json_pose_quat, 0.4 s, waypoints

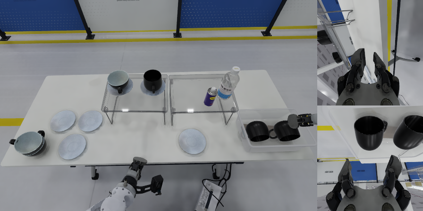R 496 -577 144, 38 0 -92, 0 100 0, 98. L 366 121 50, 81 -27 -52, -50 17 -85, 21. Camera 157 31 780, 57 1 -82, -1 -100 -2
{"right": {"position": [0.496, -0.577, 0.144], "rotation": [0.194, 0.001, 0.981, 0.001], "gripper": 0.098}, "left": {"position": [0.366, 0.121, 0.050], "rotation": [0.287, -0.510, 0.708, -0.395], "gripper": 0.021}}

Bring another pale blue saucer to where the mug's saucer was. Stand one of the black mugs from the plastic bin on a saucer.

{"right": {"rotation": [0.193, 0.000, 0.981, 0.001]}, "left": {"position": [0.360, 0.276, 0.048], "rotation": [0.321, -0.568, 0.661, -0.370], "gripper": 0.022}}
